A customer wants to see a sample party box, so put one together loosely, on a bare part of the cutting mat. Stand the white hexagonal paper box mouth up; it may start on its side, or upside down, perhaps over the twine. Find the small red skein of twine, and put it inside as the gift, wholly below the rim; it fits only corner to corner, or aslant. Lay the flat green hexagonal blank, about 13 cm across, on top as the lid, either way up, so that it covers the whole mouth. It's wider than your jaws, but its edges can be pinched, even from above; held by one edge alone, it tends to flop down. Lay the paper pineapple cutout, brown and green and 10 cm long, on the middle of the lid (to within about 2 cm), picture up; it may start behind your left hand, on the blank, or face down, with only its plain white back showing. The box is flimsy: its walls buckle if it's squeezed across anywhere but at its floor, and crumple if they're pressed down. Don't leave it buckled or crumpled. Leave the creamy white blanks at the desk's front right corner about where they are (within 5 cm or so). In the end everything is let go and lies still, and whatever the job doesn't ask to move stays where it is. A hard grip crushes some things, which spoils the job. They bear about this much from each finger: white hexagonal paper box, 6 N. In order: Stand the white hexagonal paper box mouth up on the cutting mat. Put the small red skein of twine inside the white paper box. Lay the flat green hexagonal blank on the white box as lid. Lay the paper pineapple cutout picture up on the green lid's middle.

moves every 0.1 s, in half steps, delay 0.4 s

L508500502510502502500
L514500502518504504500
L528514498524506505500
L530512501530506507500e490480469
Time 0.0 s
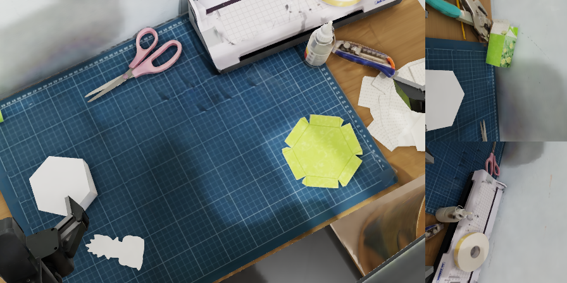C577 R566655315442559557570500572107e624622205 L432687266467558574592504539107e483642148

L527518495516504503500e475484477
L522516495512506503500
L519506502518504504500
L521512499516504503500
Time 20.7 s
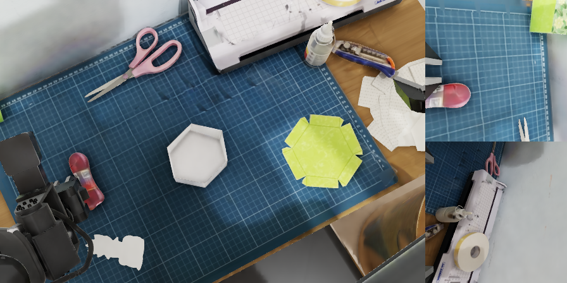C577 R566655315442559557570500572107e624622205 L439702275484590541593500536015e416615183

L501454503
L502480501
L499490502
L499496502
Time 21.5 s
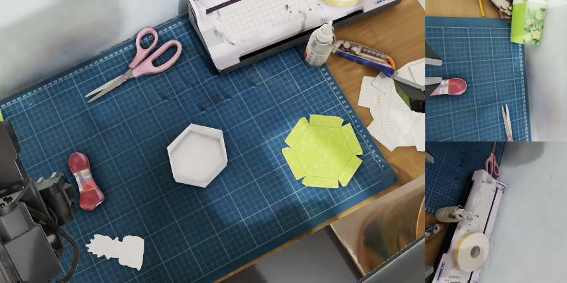C577 R566655315442559557570500572107e624622205 L439683274484589542593500536015e412608180

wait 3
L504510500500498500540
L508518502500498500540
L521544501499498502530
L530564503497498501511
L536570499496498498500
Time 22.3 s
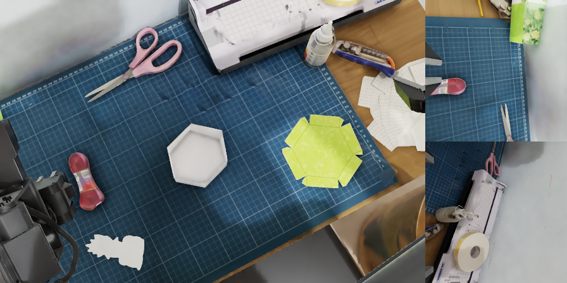C577 R566655315442559557570500572107e624622205 L439683275484589543593500536026e413609180

L527560499
L522550500498498499500
L514542502
L507536503
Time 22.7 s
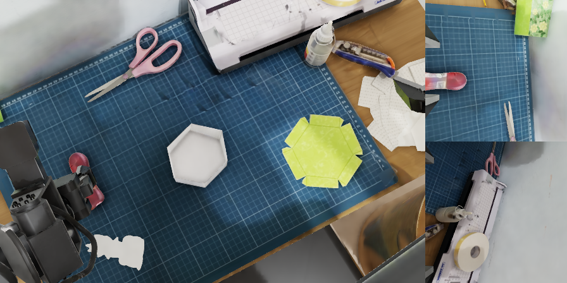C577 R566655315442559557570500572107e624622205 L444692276482589542593500538055e415614183

L503530504
L503524504
L504520502
L504518502
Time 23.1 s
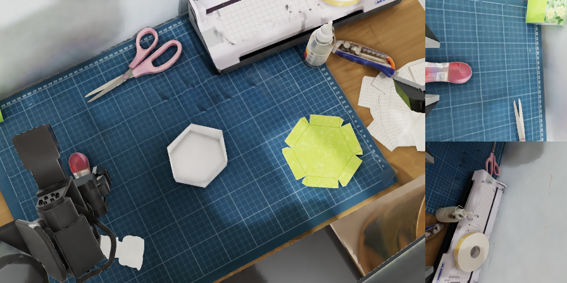C577 R566655315442559557570500572107e624622205 L446700277482589542592500539056e418619186

L501518503
L501518503
L499516502
L503510499
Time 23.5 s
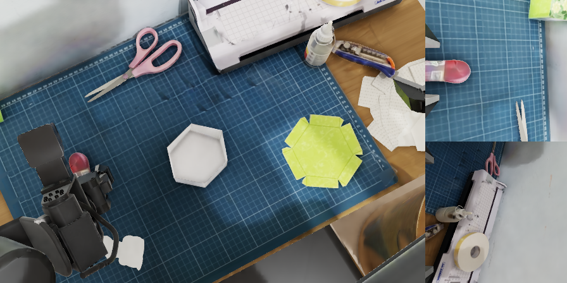C577 R566655315442559557570500572107e624622205 L446704279482589542592500539056e419621187

L503506499
L504504497
L502504496
L502504496
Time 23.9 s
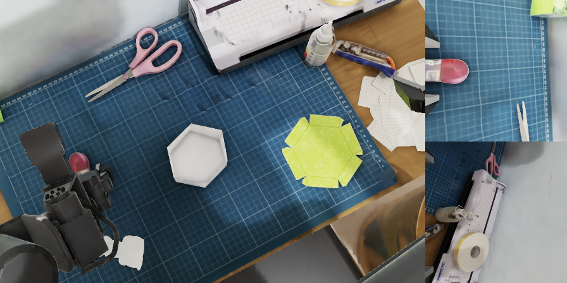C577 R566655315442559557570500572107e624622205 L446706280482589542592500539056e420622188

L502504496
L501504498
hold
hold
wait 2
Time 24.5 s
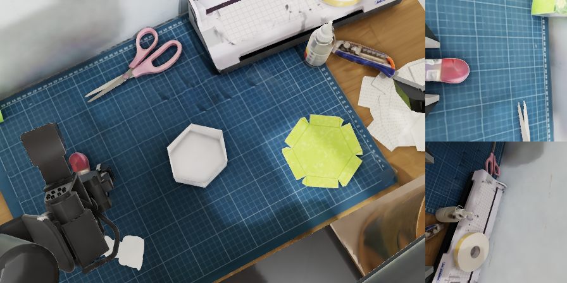C577 R566655315442559557570500572107e624622205 L446706279482589542592500539056e420622188

L500500500500498500494
L500500500500498500494
L501500498500500500488
L500500500500500500488
L500500500500500500488
L500500500500500500488
L500500500500500500488
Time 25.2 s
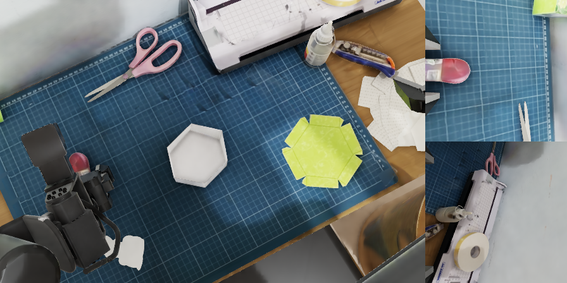C577 R566655315442559557570500572107e624622205 L446706279482589542592500539048e420622188

L500500500500500500488
L500500500500500500488
L500500500500500500488
L500500500500500500494
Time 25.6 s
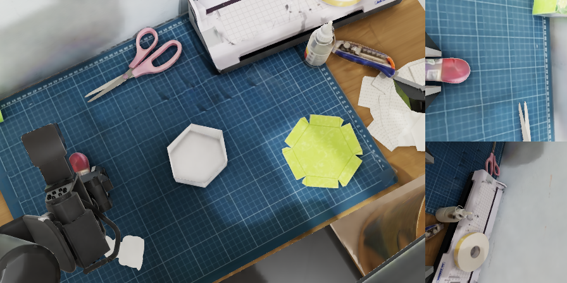C577 R566655315442559557570500572107e624622205 L446706279482589542592500539031e420622188

L500500500500500500494
L500500500500500500494
L500500500500500500504
hold
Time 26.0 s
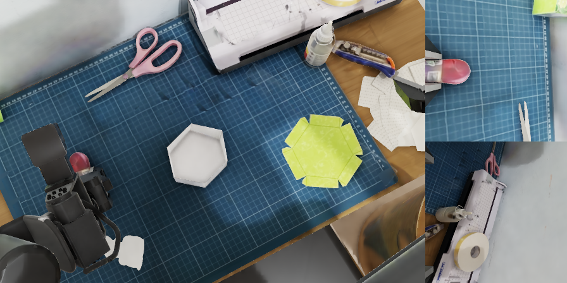C577 R566655315442559557570500572107e624622205 L446706279482589542592500539029e420622188

hold
L502470501
L504440500500504500500
L515426510497518501500
L525434512490530502500
L533438515489534504500
L533440518491536505500
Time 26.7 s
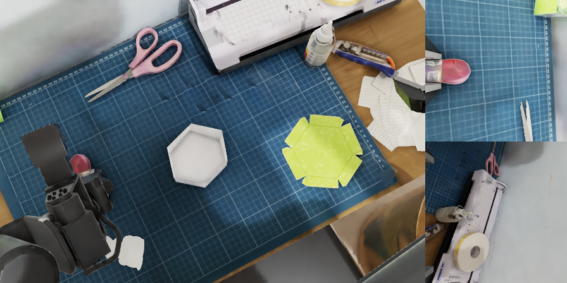C577 R566655315442559557570500572107e624622205 L447702278483590541593500538029e419620189

L540448514489538504500
L542456514489536504500
L546466515489536504500
L547474513488536503500
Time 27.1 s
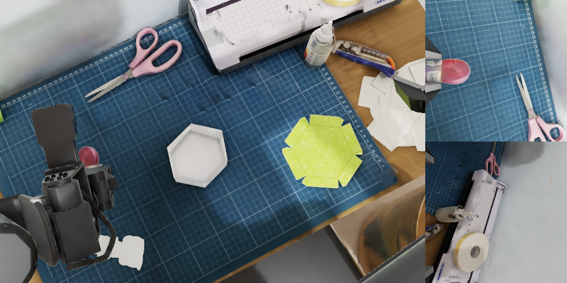C577 R566655315442559557570500572107e624622205 L454690279491593536599504515029e416616194

L549484512488536503500
L551492513488536503500
L557496511488538503500
L558498514488538503500
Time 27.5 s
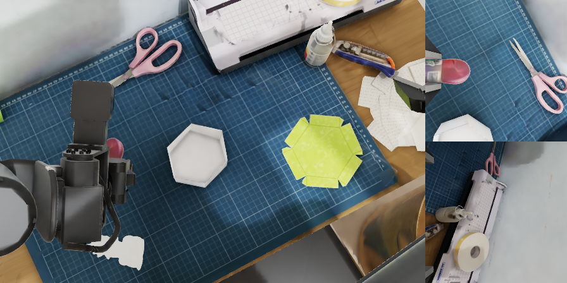C577 R566655315442559557570500572107e624622205 L464684280498596528599506488029e417613206

L558498512488536503500
L552498512489534504500
L531498508492522503500
L525498508494516504500e516466545
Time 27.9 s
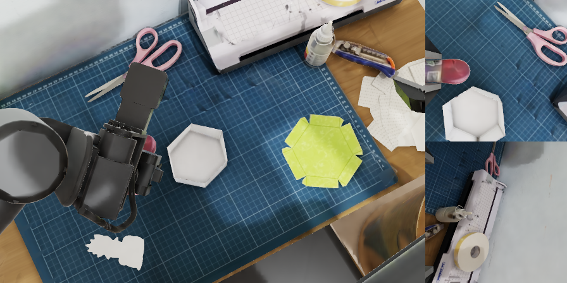C577 R566655315442559557570500572107e624622205 L476683282503598518592505461029e422612220

L526500506495518502500e516458545
L523498509496520505500
L514498507496514505500
L513498506497510501500
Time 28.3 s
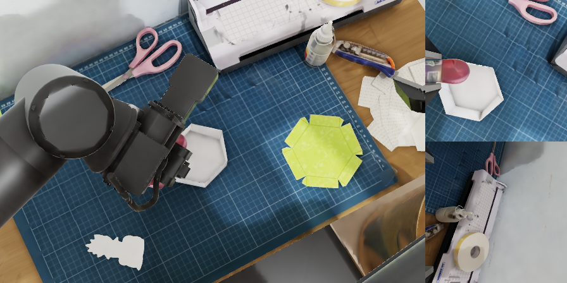C577 R566655315442559557570500572107e624622205 L484683283504599510584502445029e429609232

L511498505497508501500e507468523
L513498506497508501500e508460526
L508498506498510504500
L509500504498508504500
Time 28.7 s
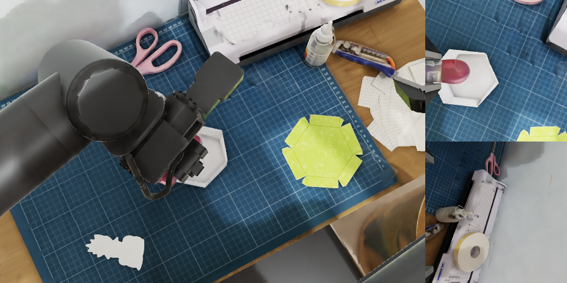C577 R566655315442559557570500572107e624622205 L488684284504600507577501436029e432604239

L510498502497508501500
L505498503e505476513
L500498504e500476509
L495498502
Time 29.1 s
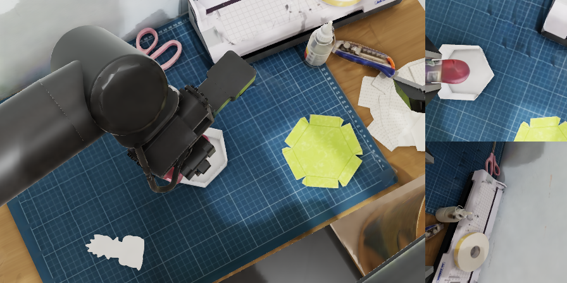C577 R566655315442559557570500572107e624622205 L491683284504600504573500432029e434599242

hold
hold
hold
hold
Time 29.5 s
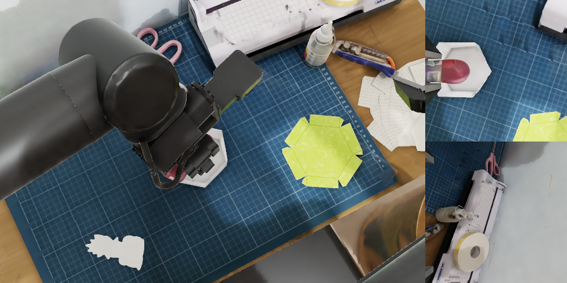C577 R566655315442559557570500572107e624622205 L492684284504600503572500430029e435597244

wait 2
L503510504
L507522508
L513538510
L515548510e524512514
L513550506e523512513
L506546507
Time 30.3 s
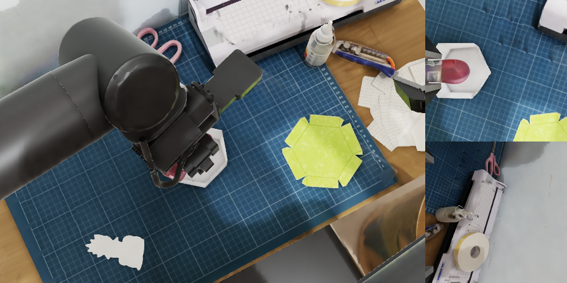C577 R566655315442559557570500572107e624622205 L492685285504600504572500430029e436598245

L505540504
L506538501
L504534500508500493500
L504530497516500485500
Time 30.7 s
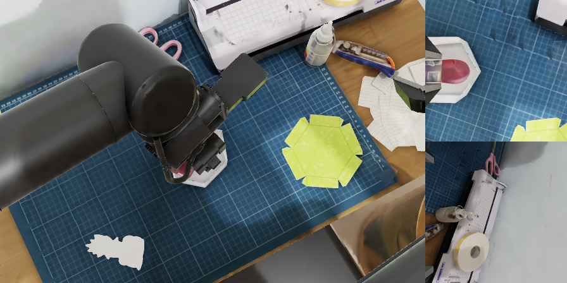C577 R566655315442559557570500572107e624622205 L494694288504600504572500430029e440601246

L500524491515500483500
L502518492514500485500
L503510495509500491514
L502506492501500498508
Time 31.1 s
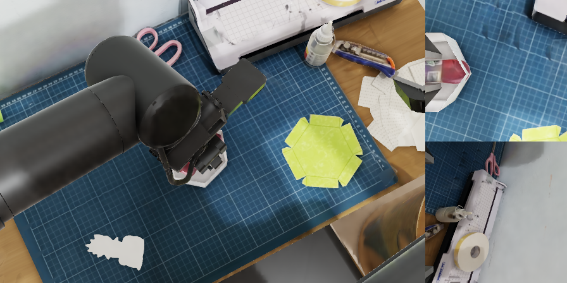C577 R566655315442559557570500572107e624622205 L495700289509599510572501430029e439604244

L503502499498500499505
hold
hold
hold
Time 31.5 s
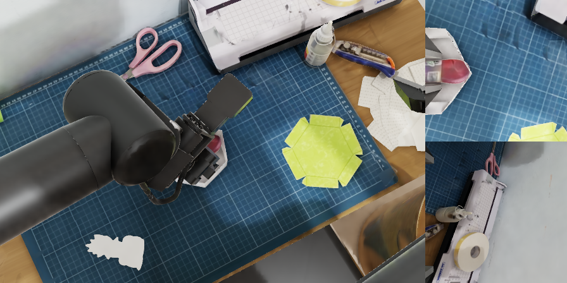C577 R566655315442559557570500572107e624622205 L495702288515597517572501430038e433606238

L497478496
L493456492
L492428498
L495412502
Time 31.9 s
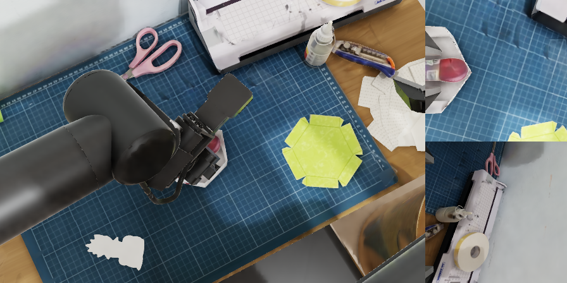C577 R566655315442559557570500572107e624622205 L496703288516597516572500430038e433606238

L497426507
L497448507e490484498
L496474503e495496496
L501490503
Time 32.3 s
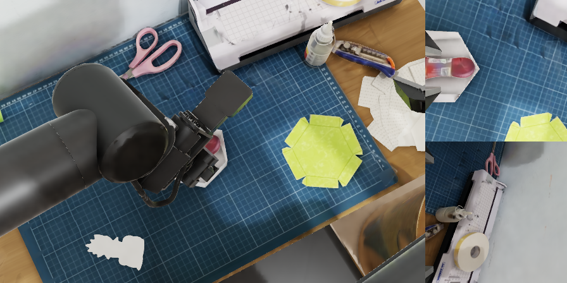C577 R566655315442559557570500572107e624622205 L495691286516598515572499430038e430602238

hold
hold
hold
hold
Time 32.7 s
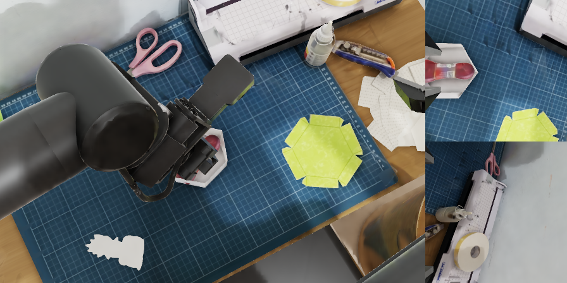C577 R566655315442559557570500572107e624622205 L494684287516597516572500430038e429599237

R495508496496502498460 L496500494500492500528
R489514490494504495460 L491502487498482499528
R484516488492502494460e524494520 L489504481496476498519
R482518487492502494460e529492527 L487504481496474498505
R485520484490502493465 L488504483496476498500
R482520482489502495476 L486504482496474498500
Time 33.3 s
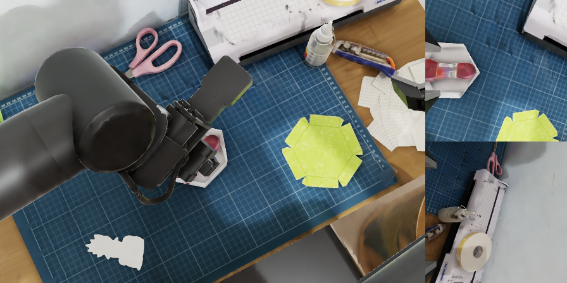C577 R566657314444561556571500570080e625622206 L493684286515598516576500435061e427600236

R481516489492504494490 L486504482496472498500
R481516489492504494500e510510531 L487504481496476498500
R479514488491502496500e512510535 L489504481496476498500
R485518489490502493500 L487504481496474498500
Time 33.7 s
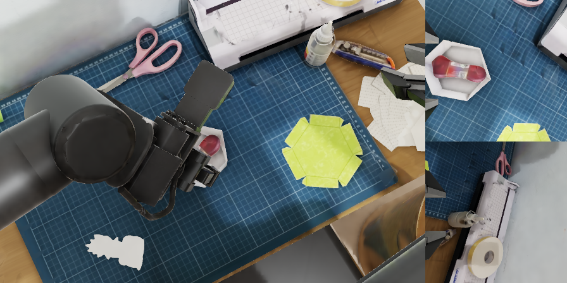C577 R563661311449568553573502568035e627623210 L491685282512598517587498450065e425602231

R483518490492502494500 L488504483498474499500
R478514490494502495500 L488504483498474499500
R479518488491504496500e488526530 L488504479496474498500
R480514491493504497500e488524530 L487506481496476498500
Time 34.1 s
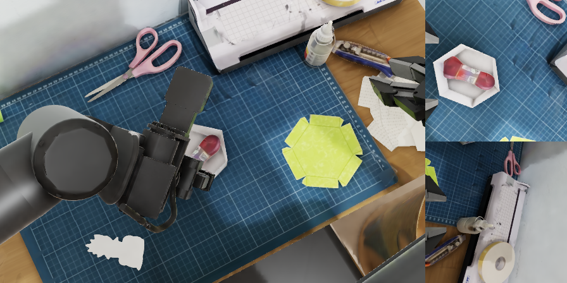C577 R561665308454574549575503566033e627626215 L488685278510598516594496467065e422604225

R488518492492504494500 L489506481496476498500
R482518487490504493500 L489506481496474498500
R480516491491504496500 L489506481496476498500
R477514491493504497500e498514537 L489506481496476498500
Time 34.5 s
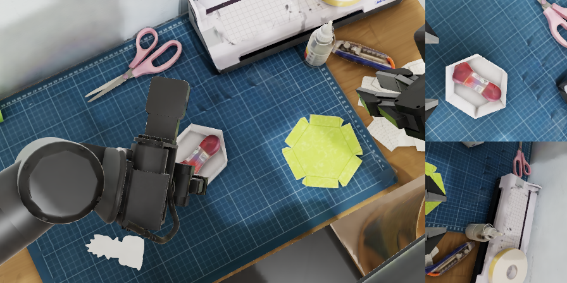C577 R557669306459579546577503563033e623633220 L485686275507598516599495485065e419607219

R485520490492504494500 L489506481496474498500
R491520496492504494500 L489506481496474498500
R486520491489504495500e502506537 L489508481496474498500
R485522489490504493500e501508536 L489508481496474498500
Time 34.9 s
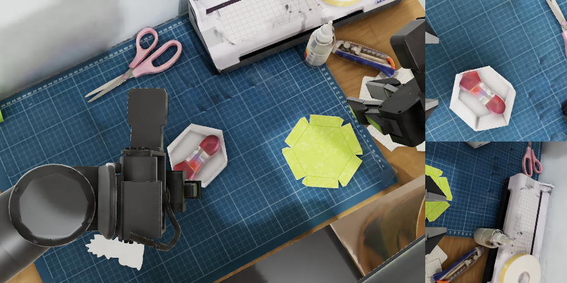C577 R554673302464583541579504561033e618638225 L482687271505599515600494503065e417609214

R487522490490504493500 L489508481496476498500
R482520487489502495500 L489510481496474498500
R481522489489504495500e519494535 L489510481496474498500
R484520488491504496500e534482541 L491510482496476498500
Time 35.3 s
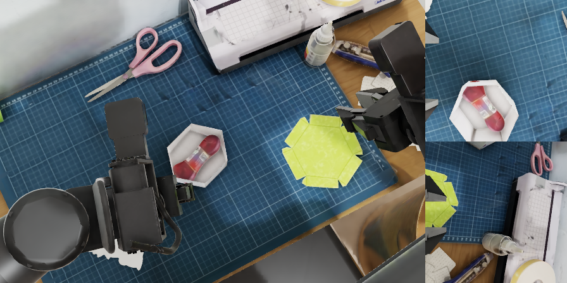C577 R552677301470588537582504558033e619639232 L480689268504599513597493523065e416611208

R489524481490502493500 L490510484496474500500
R485524480488502492500 L489512481496474500500
R483520485490502493500e517490544 L491512482496476498500
R484520488490502493500e521484548 L490512484496474498500e495498487
